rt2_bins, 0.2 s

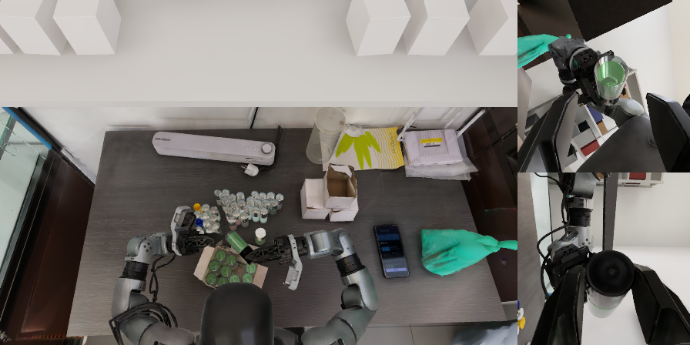R 199 -4 246, -21 98 -1, 0 1 100, 30. L 246 80 227, -1 -91 40, -36 38 85, 51. Camera 53 -16 1038, 42 -1 -91, 0 -100 1

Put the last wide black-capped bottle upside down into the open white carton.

0 128 128 128 128 128 128 255 129 121 132 128 128 128 92
